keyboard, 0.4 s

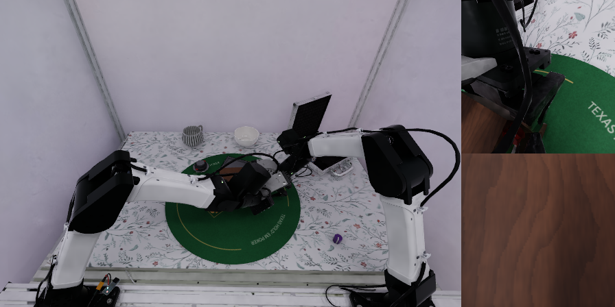R 126 611 528, -58 81 -1, -3 -1 100, 86. L 118 558 455, 57 59 56, 41 38 -83, 0. Camera 655, 0 65 76, 100 0 0

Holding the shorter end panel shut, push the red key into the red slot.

R> x11 L> d1 r1 w9 i1 q1
